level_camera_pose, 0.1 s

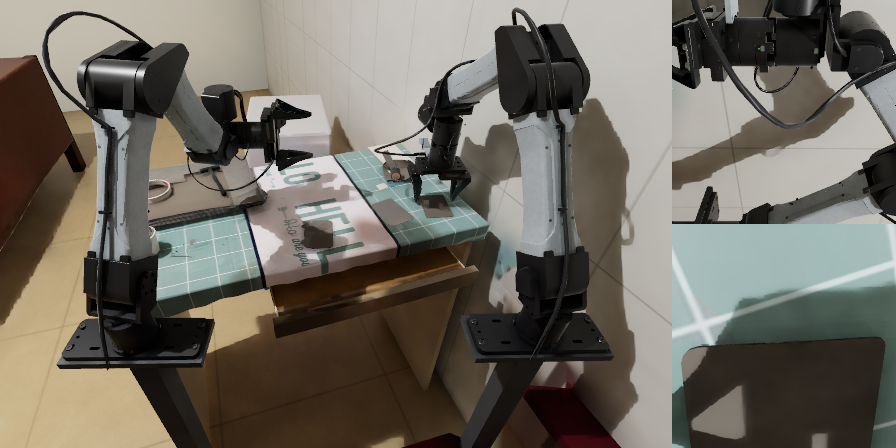R 239 499 751, 0 100 0, 100 0 5, 85. L -62 347 751, 100 1 3, 1 -100 2, 90. Camera 521, 0 62 79, 100 -1 0
R560625438500600500600500505085 L484587438600501503501400502090

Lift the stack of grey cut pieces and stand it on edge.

R560628437501600500600499505085
